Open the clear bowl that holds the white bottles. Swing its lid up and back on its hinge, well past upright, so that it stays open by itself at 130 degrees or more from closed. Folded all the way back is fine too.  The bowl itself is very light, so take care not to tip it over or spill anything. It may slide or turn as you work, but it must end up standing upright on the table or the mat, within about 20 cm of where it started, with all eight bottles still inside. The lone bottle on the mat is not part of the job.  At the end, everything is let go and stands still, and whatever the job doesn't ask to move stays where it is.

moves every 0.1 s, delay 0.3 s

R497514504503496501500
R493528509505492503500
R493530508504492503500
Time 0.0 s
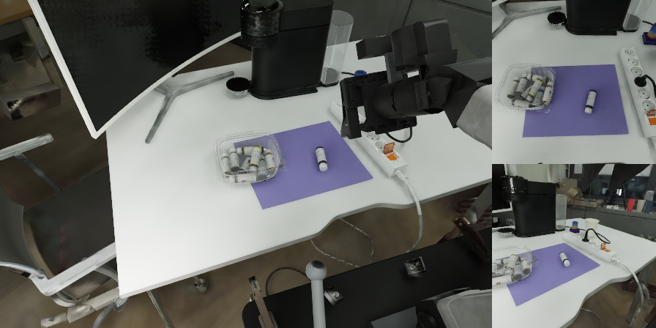C548 R552612372480568571596501527073

R491537509504489503500
R489535514507488504500
R487542516509486505500
R489534513507488504500
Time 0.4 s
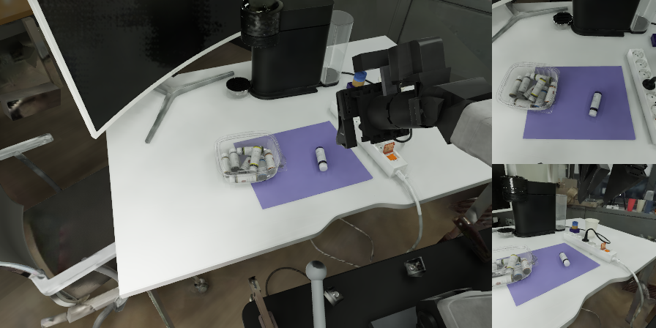C548 R551619373475565572595502532073

R487532515509487504500
R485533518510486504500
R483541517510485505500
R487537512507488504500
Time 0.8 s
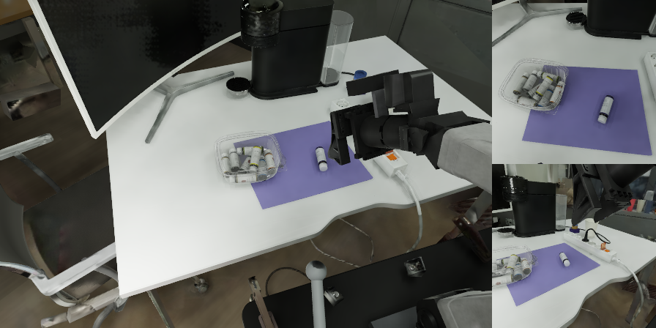C548 R548630376465560572591504541073

R486534512508487504500
R484531515511486505500
R482536517512485505500
R486533511508488504500
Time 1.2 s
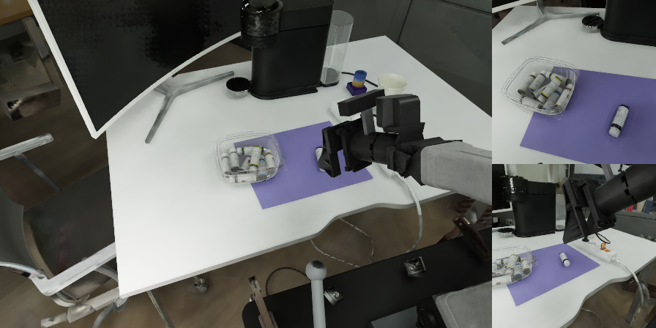C548 R544642380455554571586505551073

R483530510508489504500
R481526513510489504500
R479530514510489504500
R482530508507491503500
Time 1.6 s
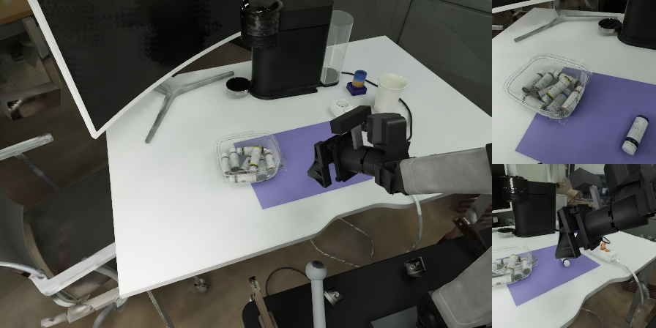C548 R540653384444547569579505561073

R482524505505492502500
R481515504505493502500
R481513504505494501500
R483513505503495501500
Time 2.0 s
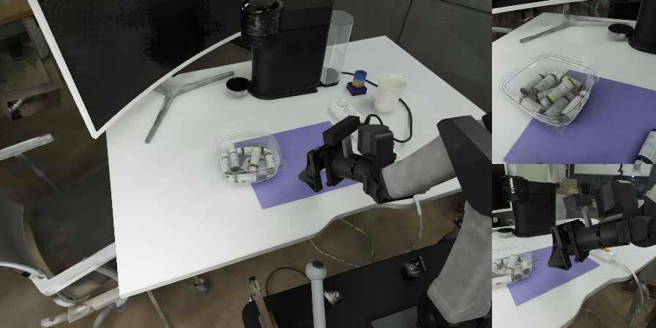C548 R536662390438541567575504566073

R486511505503496501500
R489509504502497501500
R490508502
R490509501
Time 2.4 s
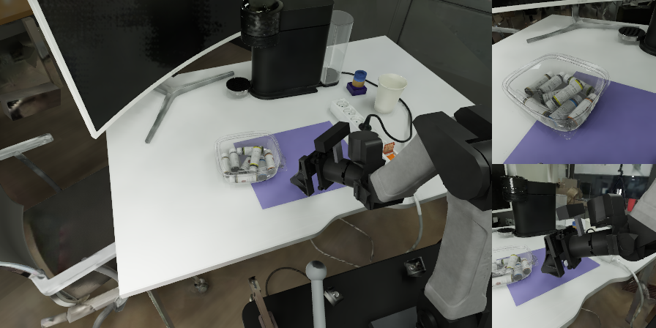C548 R531666391435538566572502570073

R490510501
R490511501
R493511500
R497510499
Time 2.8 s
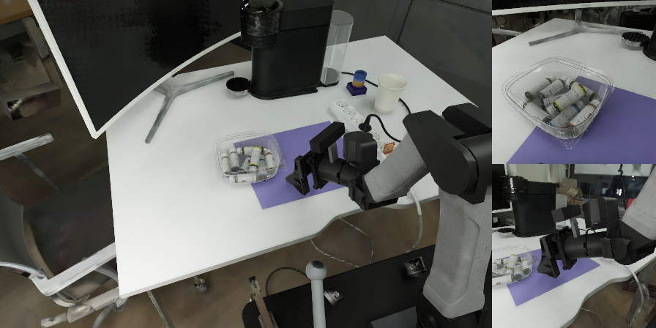C548 R528666393433535566570501571073

R499510498
R500510498
R500510498
R500510497
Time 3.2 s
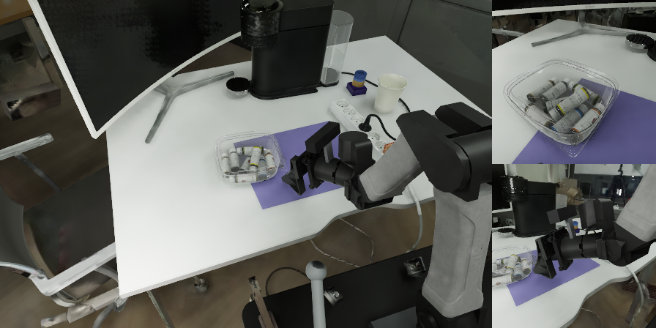C548 R526667394432534565569501572073

R500509497
R500505498
R500503499
hold
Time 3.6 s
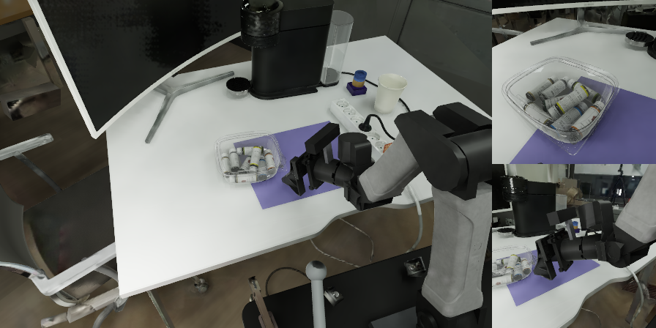C548 R526668394433535565570501572073

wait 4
R493499502
R487498504
R488498504
R488499504
R492502504
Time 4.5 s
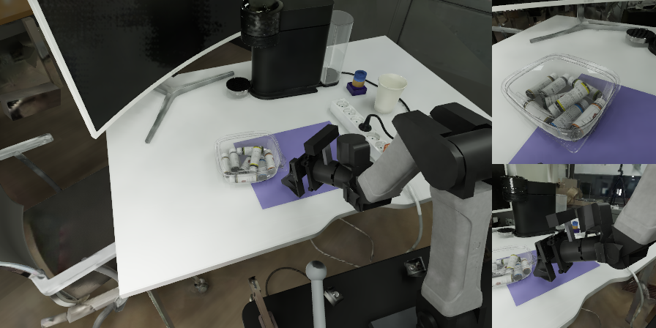C548 R525669393433536565570502571073

R491503504
R493503502
R494503501
R495504500
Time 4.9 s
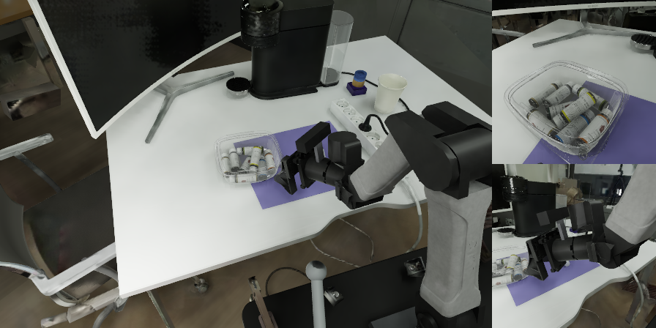C548 R521668395432535565569501572073

R494504501
R494505500
R495505499
R498506498497501499500
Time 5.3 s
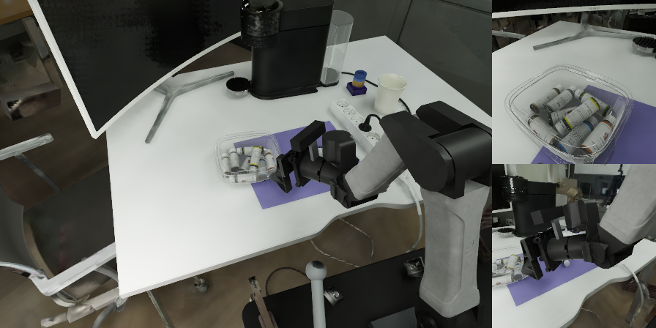C548 R518667396432534565570500572073

R500505498497501499500
R501505498
R501505498
R500505498
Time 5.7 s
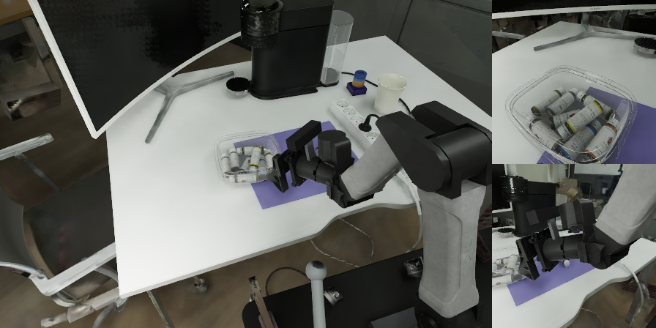C548 R516667396433534566570500572073

R500505498
R500504498
R500503498
R500502499
hold
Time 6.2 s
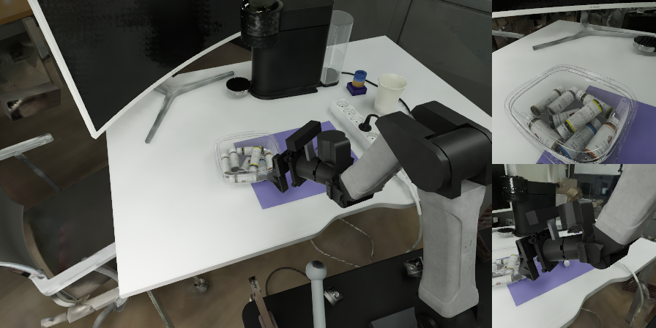C548 R516668396433535566570501571073

hold
hold
hold
R499498500
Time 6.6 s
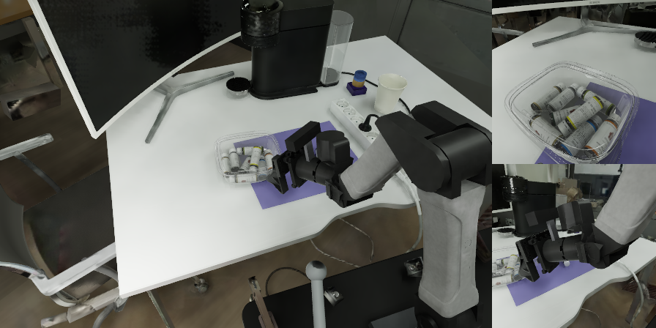C548 R516669396433537565570502571073

R498496500
R496493500501499501500
R495490501502500501500
R495484502505500503500
R493478504507500506500
R492471506509502508500
R490463509511503509500
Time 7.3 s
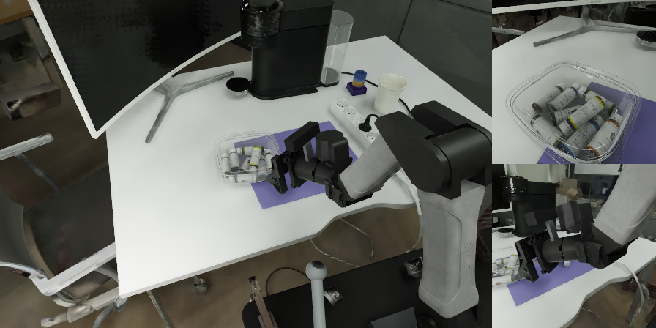C548 R516669395433537565570502571073

R489455514514507509500
R488447519516510510500
R488437529517515510500
R488427539519518509500
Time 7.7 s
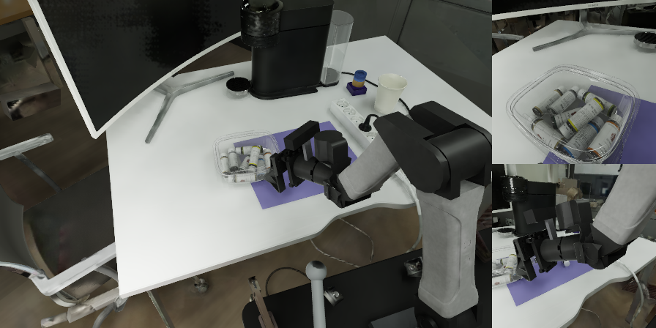C548 R514668396434535566572505569073

R491430536518515509500
R492427543516517507500
R495432547513520505500
R496444550508519503500
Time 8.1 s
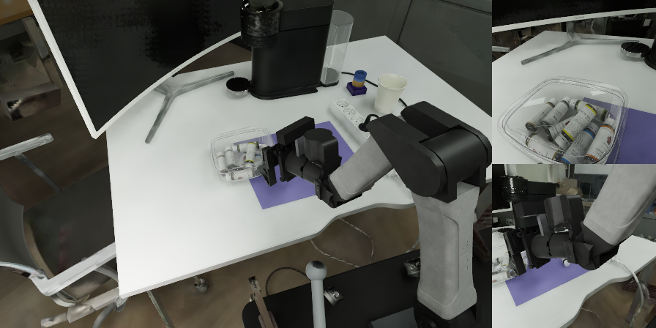C548 R510662400441530575579503561073

R499461546503517501500
R503482541499514499500
R504504540495513498500
R503517540493512497500
